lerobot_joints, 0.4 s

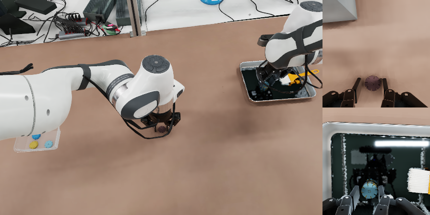R joints 1 30 1 -118 4 149 -1, 591 -500 26, 0 3 -100, 1 -100 -3, 39. L joints -43 55 -14 -76 16 129 -55, 450 -53 13, 0 0 -100, -8 -100 0, 40. Camera 57 -42 799, 52 -2 -85, -11 -99 -4
{"right_j1.pos": 1.3, "right_j2.pos": 29.8, "right_j3.pos": 0.7, "right_j4.pos": -118.0, "right_j5.pos": 3.7, "right_j6.pos": 148.9, "right_j7.pos": -1.0, "right_grip.pos": 45, "left_j1.pos": -42.6, "left_j2.pos": 54.9, "left_j3.pos": -14.1, "left_j4.pos": -76.0, "left_j5.pos": 15.6, "left_j6.pos": 128.5, "left_j7.pos": -55.5, "left_grip.pos": 46}

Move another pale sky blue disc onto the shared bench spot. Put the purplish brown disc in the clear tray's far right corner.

{"right_j1.pos": 1.3, "right_j2.pos": 29.8, "right_j3.pos": 0.7, "right_j4.pos": -118.0, "right_j5.pos": 3.7, "right_j6.pos": 148.9, "right_j7.pos": -1.0, "right_grip.pos": 44, "left_j1.pos": -42.7, "left_j2.pos": 55.1, "left_j3.pos": -14.1, "left_j4.pos": -76.0, "left_j5.pos": 15.6, "left_j6.pos": 128.7, "left_j7.pos": -55.6, "left_grip.pos": 44}
